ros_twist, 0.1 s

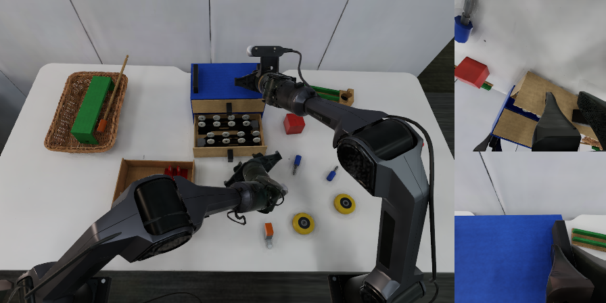R 563 -119 147, 77 2 -64, 3 -100 0, 14. L 338 -82 40, 69 3 -72, -39 85 -34, 36. Camera 0 10 733, 47 -4 -88, -2 -100 3

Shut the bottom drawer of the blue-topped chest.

right_twist: {linear: {x: 0.000, y: 0.000, z: 0.000}, angular: {x: 0.00, y: 0.00, z: 0.00}}
right_gripper: {position: 0.000}
left_twist: {linear: {x: 0.121, y: 0.007, z: -0.005}, angular: {x: -0.04, y: -0.01, z: 0.06}}
left_gripper: {position: 0.035}
